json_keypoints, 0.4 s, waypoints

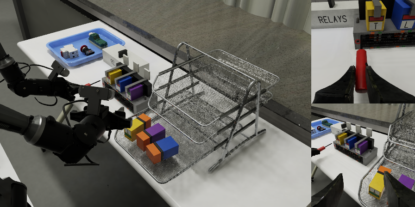R 306 -205 190, 73 61 -31, 65 -76 1, 54. L 360 128 51, 91 2 -42, 1 -100 -2, 15. Camera 4 -789 704, 49 63 -61, 79 -61 1
{"right": {"points": [218.6, -278.2, 227.8, 281.9, -176.5, 190.2, 329.6, -232.8, 190.6]}, "left": {"points": [251.2, 125.5, 102.1, 360.1, 110.1, 50.9, 359.7, 145.5, 51.8]}}

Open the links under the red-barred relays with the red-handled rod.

{"right": {"points": [218.5, -278.0, 227.9, 281.9, -176.3, 190.3, 329.7, -233.0, 190.8]}, "left": {"points": [246.0, 130.2, 88.1, 351.1, 124.6, 29.5, 350.8, 144.6, 30.5]}}
